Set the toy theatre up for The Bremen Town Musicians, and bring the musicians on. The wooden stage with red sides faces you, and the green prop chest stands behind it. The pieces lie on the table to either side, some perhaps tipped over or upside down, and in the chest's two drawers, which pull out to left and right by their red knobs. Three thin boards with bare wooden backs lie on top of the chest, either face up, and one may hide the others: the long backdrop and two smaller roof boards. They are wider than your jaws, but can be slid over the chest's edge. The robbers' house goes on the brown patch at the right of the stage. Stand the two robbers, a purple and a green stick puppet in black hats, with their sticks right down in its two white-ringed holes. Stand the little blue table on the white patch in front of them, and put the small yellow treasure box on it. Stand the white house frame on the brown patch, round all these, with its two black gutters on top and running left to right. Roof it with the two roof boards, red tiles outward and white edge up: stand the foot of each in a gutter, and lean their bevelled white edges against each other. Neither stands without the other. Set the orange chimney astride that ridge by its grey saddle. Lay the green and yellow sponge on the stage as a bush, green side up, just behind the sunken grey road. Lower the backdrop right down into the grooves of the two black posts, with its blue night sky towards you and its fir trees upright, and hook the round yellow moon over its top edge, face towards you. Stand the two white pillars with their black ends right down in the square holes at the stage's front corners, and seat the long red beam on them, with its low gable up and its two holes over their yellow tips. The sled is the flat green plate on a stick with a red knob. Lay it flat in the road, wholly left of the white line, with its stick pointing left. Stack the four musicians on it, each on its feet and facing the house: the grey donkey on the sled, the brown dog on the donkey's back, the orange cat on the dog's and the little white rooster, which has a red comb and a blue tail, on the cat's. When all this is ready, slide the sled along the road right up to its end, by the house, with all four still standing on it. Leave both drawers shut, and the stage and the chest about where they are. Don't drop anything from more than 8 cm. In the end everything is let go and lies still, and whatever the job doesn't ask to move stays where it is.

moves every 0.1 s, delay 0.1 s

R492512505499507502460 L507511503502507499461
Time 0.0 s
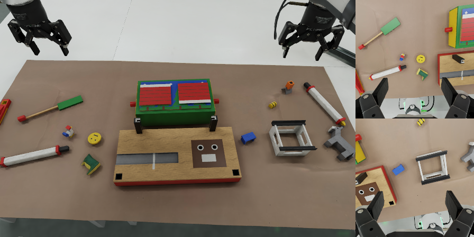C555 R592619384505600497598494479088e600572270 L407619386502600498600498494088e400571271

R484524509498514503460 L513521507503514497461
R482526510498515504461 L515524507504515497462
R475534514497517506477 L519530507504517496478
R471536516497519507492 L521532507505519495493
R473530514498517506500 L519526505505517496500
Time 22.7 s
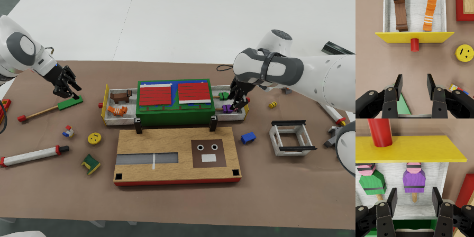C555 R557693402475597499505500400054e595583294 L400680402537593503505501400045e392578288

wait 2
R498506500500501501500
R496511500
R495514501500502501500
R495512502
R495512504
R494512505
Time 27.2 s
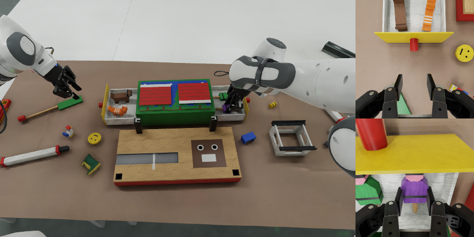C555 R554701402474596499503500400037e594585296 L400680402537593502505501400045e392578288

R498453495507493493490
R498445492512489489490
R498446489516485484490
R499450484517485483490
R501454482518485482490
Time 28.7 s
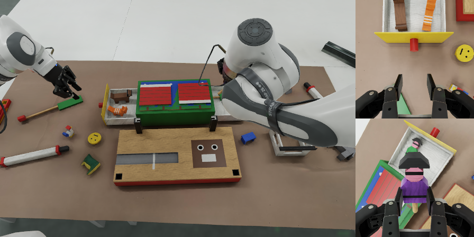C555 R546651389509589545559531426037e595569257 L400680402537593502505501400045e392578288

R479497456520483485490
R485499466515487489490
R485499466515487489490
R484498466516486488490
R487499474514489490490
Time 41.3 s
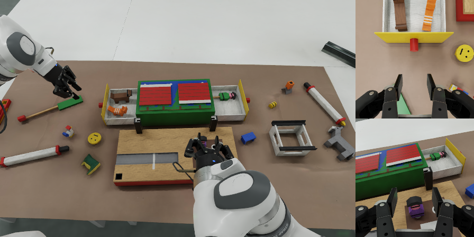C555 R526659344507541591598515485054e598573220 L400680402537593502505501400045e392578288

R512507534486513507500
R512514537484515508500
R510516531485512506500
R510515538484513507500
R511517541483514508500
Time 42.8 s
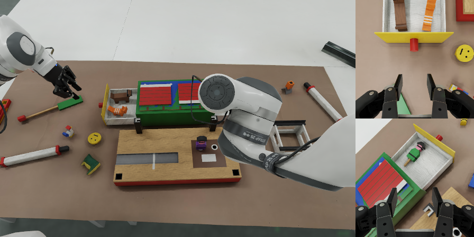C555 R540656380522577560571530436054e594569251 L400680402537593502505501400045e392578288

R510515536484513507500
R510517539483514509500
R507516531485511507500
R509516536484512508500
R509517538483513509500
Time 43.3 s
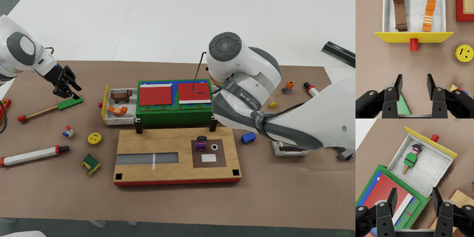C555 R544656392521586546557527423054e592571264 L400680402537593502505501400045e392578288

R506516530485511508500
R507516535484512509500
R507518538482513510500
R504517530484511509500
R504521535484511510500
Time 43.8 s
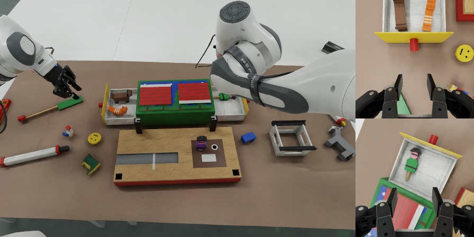C555 R549656404518593531541521412054e591575278 L400680402537593502505501400045e392578288

R505526537483513512500
R502525528485510510500
R502534527485510510500
R501543524485510510500
R500544519485509510500
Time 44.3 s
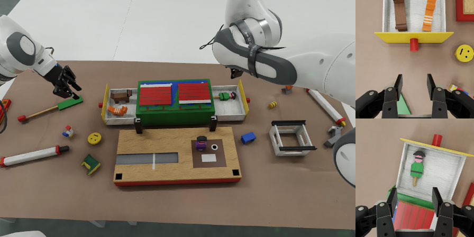C555 R553661415512598517527514405054e590583293 L400680402537593502505501400045e392578288

R499550514487509509500
R497554508488508509500
R496556503489507508500
R496546500491506507500
R495540500493506506500
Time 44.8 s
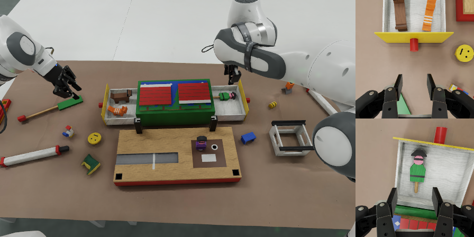C555 R554676420506600506519505402053e590592303 L400680402537593502505501400045e392578288

R495535499495505505500
R495533499495505505500
R496531498496505505500
R497530497496505505500
R497528496496504504500
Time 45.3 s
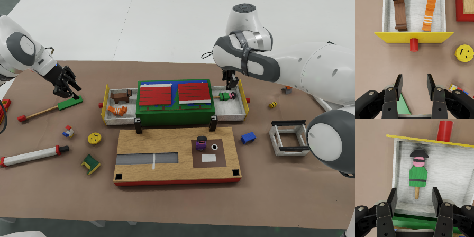C555 R553684421504600504516503401053e590595306 L400680402537593502505501400045e392578288

R498526494495504504500
R498525494495504504500
R498525494496504504500
R498525494496504504500
R498522494496504504500
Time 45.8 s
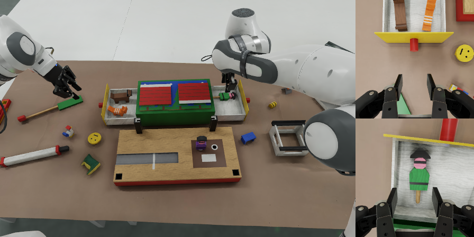C555 R553689421503600503516503401053e590597308 L400680402537593502505501400045e392578288

R498520493496504504500
R498517493496504504500
R498515493496504504500
R498515493496504504500
R498515493496503504500
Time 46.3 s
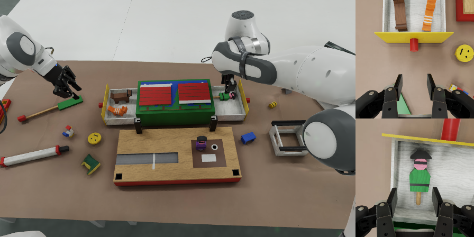C555 R553690421503600503515503401053e590597308 L400680402537593502505501400045e392578288

R499514494496503503500
R500510497498502502500
R499505499
R498500499
R497497499
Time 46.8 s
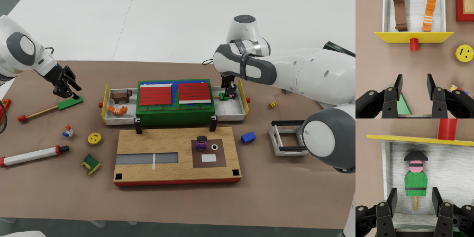C555 R553695420500600500512500401053e591598309 L400680402537593502505501400045e392578288

R498497499
R499497499
R501497499
R502498500
R502498500
R502498499
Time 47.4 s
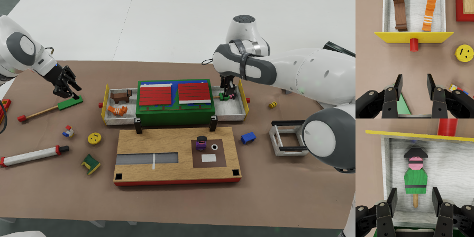C555 R552694420500600500512500401053e591598309 L400680402537593502505501400045e392578288

R501498499
R500498499
hold
hold
R501501498
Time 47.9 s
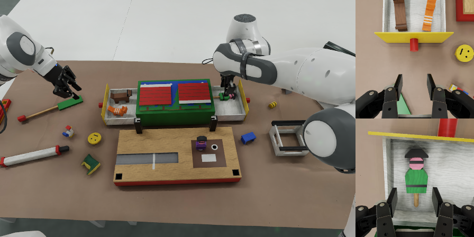C555 R552694420500600500512500401053e591598309 L400680402537593502505501400045e392578288

R501501498
R501507498
R501511498
R501514498
R501511500
R501511502
R502510503
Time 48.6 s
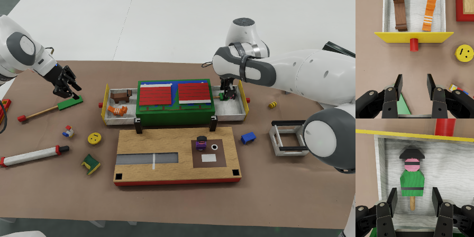C555 R552697418500600499512499401053e591598309 L400680402537593502505501400045e392578288

R502511504
R502513505
R502514505
R502511506
R502509506
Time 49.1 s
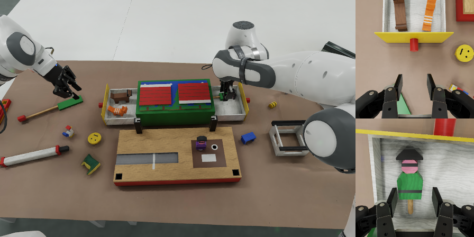C555 R552699417500600499512499401053e591598309 L400680402537593502505501400045e392578288

R501507507
R501506507
R501506507
R501506507
R501506507
R501505506
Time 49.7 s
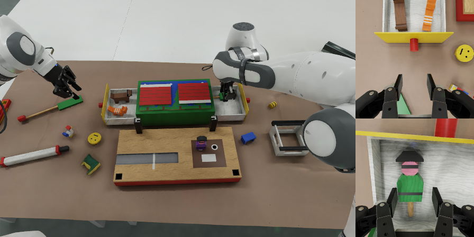C555 R553700418499600500512500401053e591598309 L400680402537593502505501400045e392578288

R500502505
R499500504
R499498504
R499498503
R499499501
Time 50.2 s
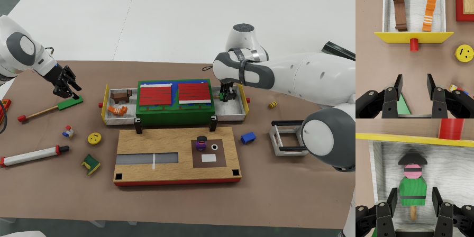C555 R553701419499600500512500401053e591599310 L400680402537593502505501400045e392578288

hold
hold
hold
R502500499
R502499499
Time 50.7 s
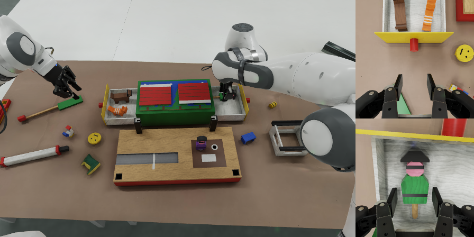C555 R552701419499600500512501401053e591600310 L400680402537593502505501400045e392578288

R502499499
hold
hold
hold
R500500500500501500460 L500500500500500500494
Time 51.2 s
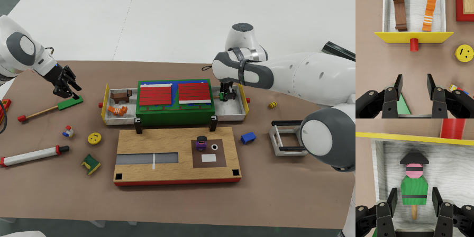C555 R553701419500600500512500401053e591600310 L400680402537593502505501400045e392578288

R500500500500501500460 L500500500500500500494
R500500500500501500460 L500500500500500501494
R500500500500501500463
R500500500500500500464
R500500500500500500464
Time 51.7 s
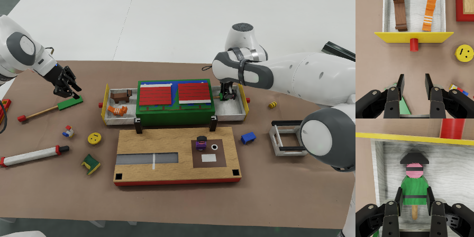C555 R553701419500600500512500401036e591600310 L400680402537593502505501400038e392578288

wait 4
R500485500
R500470500500498500490
R500466499
R500457498502494500490
R500452496504490501490
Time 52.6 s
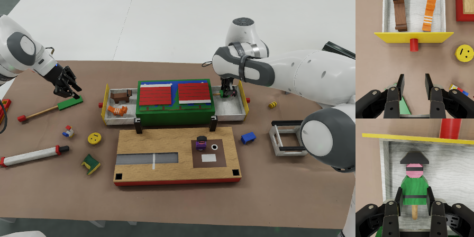C555 R553696420501600500512500401036e590599309 L400680402536593502505501400038e392578288

R500448495505486501490
R500457494504487501490
R501457492504487501490
R501457492504486501490
R502454492505484501490
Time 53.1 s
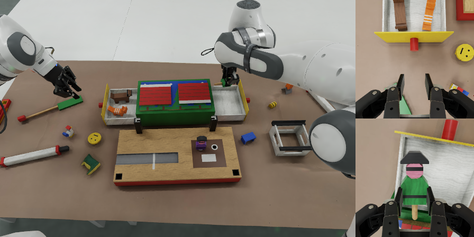C555 R552679422500600507523506403036e591593305 L400680402536593502505501400038e392578288

R503461491504487501490
R504459491504486501490
R504457490504486501490
R503454491504484501490
R503461491503486501490
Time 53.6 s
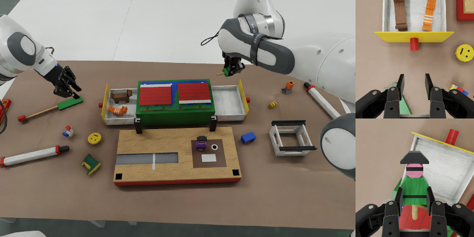C555 R552664422499599513536512408036e592588300 L400680402536593502505501400038e392578288

R501459490504485501490
R498457489505483501490
R497454489506482502490
R492454482507478502490
R488456475508475502490
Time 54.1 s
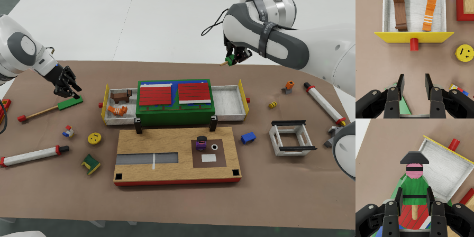C555 R552648421498598520552518416036e593584294 L400680402536593502505501400038e392578288

R482465466509472502490
R479474459510471503490
R477486454511471503490
R478494450511471502490
R478500448512472502490
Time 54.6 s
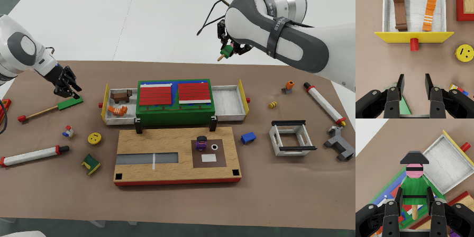C555 R543635414489595530575527440036e594577282 L400680402536593502505501400038e392578288

R478503447512472502490
R482504450511475501490 L511492494496496499500
R486504454510478501490 L523483489493492498500
R488504459510481501490 L533475483490490497500
R494504470508487501490 L528477484491493497500
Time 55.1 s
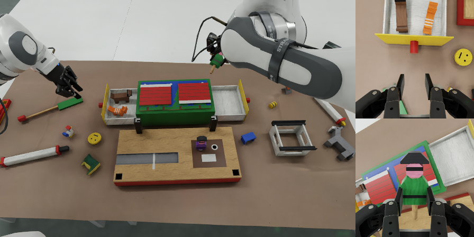C555 R533634400478591536590533470036e593571267 L403679401536593501510497401038e393577287

R493504471507487501490 L530475482491492497500
R490504470508485502490 L531475481490491497500
R486503467508483502490 L535473479488489496500
R491503472507487502490 L529478483491492496500
R492502470507487501490 L530477483490492496500
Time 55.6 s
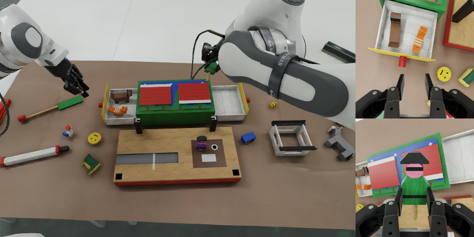C555 R528635392472588538593535489036e593570259 L414670395538593495522486404038e396575283

R491502470508486502490 L533475482490491495500
R489502467509484502490 L538472480488489494500
R494502473508488502490 L532477485491492495500
R494502472508488502490 L533475484491491494500
R494502471508486502490 L536474483490490494500
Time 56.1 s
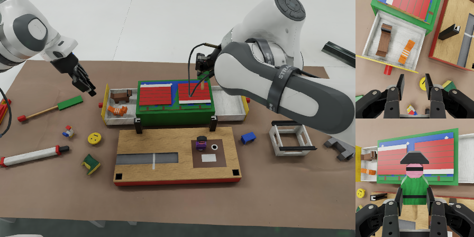C555 R521635385465585539593535507036e593569252 L424663390539591489534475409038e398574280

R491502468509484502490 L540471480488488493500
R495503474508488501490 L532476484491492494500
R495503473508488501490 L533475483491492494500
R494502472508487502490 L535473482490491494500
R492502469509485502490 L540470480488489493500
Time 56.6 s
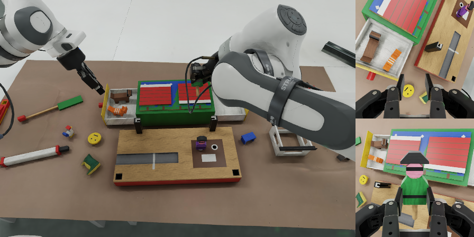C555 R516635377458583538591534525036e595569247 L434656385543589485544464418038e399573277

R497502475508489502490 L532475484491492494500
R496502474508488502490 L533474484491491494500
R495502473509487502490 L535473482490490494500
R493503470509485502490 L540470480488489494500
R497503476508489502490 L532475483491492494500
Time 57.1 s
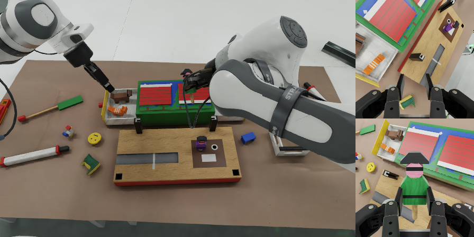C555 R510634370451580536584532543036e596569243 L445648380548585481553454429038e401572275

R497503475508489502490 L533474483491492494500
R496504474509487502490 L534472482490491494500
R494504471509485502490 L539469480488489494500
R498504477508489502490 L531475483491492494500
R499506477508489502490 L532474482491492494500
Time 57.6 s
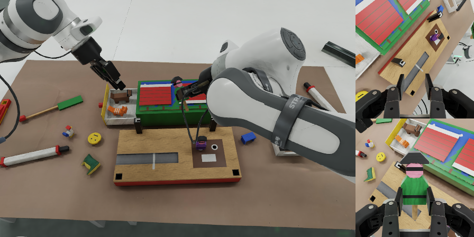C555 R504635362445577533575528560036e598569241 L456640374553582478560445443038e402572272

R498507477509488502490 L534472481490491494500
R496510474509486502490 L538469479488490494500
R500508479508489502490 L531475482491493495500
R503517483508489502490 L533476482491493495500
R505526487508489503490 L536476481490491494500
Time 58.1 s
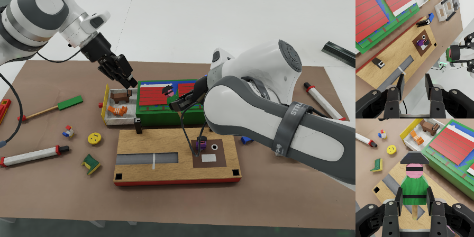C555 R499637355440575529564524573036e600569240 L467632369558578476565438456038e403571269

R506533488508488502490 L539476479489490494500
R506531491507491502490 L533480481491493494500
R506522495505495501490 L528491483494495495500
R505514499504498501490 L524500486496497496500
R505508500503500502490 L521507488497498496500
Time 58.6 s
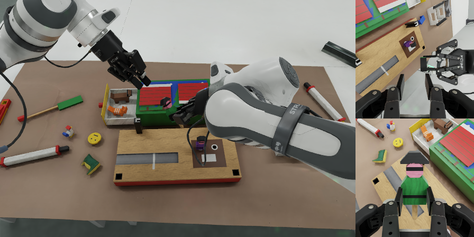C555 R498644352436573525554520582036e601568241 L478627364562574474567433469038e404571266

R506506501503501502490 L520509490498498496500
R506506501502501502490 L518507491499498496500
R507506501 L516505492499498496500
R506506500 L514503493499498496500
R505504499 L513502493499498496500
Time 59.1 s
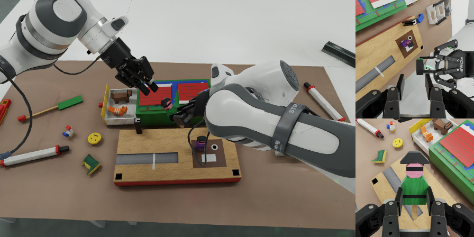C555 R499645352435571526553519583036e601568242 L483630361563573473567432471038e405571266

R502501498 L513502493499498496500
R501499498 L513502493500498496500
R500497498 L511501494500498497500
R501497499 L509499495500498497500
R501497499 L506497495500498497500
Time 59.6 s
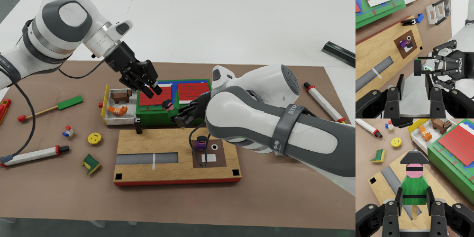C555 R500647352435571526554519582036e601568242 L486632360563573473567431472038e405571266

R501497499 L505496496500499497500
R501498499 L505496496500499496500
R501499499 L505497496500499496500
L504498496500499497500
L501499497
